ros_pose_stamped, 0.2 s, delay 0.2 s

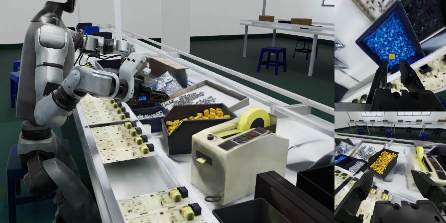R 238 -271 234, 87 40 -30, 41 -91 -4, 82. L 295 301 87, 6 -7 -100, -59 -81 2, 24. Camera 20 -1056 467, 29 90 -33, 95 -31 0
right_pose: {position: {x: 0.2380, y: -0.2708, z: 0.2337}, orientation: {x: -0.792, y: -0.156, z: -0.574, w: 0.138}}
right_gripper: {position: 0.0818}
left_pose: {position: {x: 0.2947, y: 0.3012, z: 0.0872}, orientation: {x: 0.949, y: -0.311, z: 0.039, w: 0.022}}
left_gripper: {position: 0.0236}

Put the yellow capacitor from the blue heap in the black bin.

right_pose: {position: {x: 0.2380, y: -0.2708, z: 0.2337}, orientation: {x: -0.791, y: -0.157, z: -0.574, w: 0.139}}
left_pose: {position: {x: 0.2884, y: 0.3099, z: 0.0826}, orientation: {x: 0.970, y: -0.241, z: 0.021, w: 0.012}}
left_gripper: {position: 0.0249}
